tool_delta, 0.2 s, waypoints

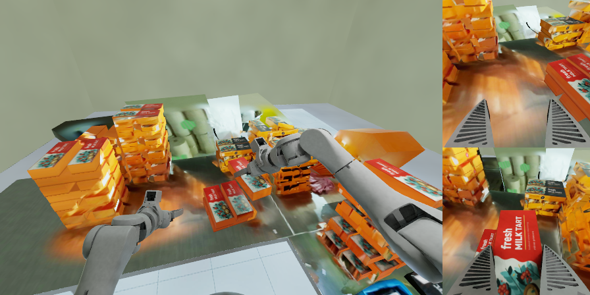R 110 507 647, -28 73 62, 91 0 41, 97. L -234 619 526, 0 66 75, 100 1 -1, 119. Base. Camera 781, 0 50 86, 100 0 0

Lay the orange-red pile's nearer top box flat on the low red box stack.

R496477541498501502475 L500500500500500500500 B500500500
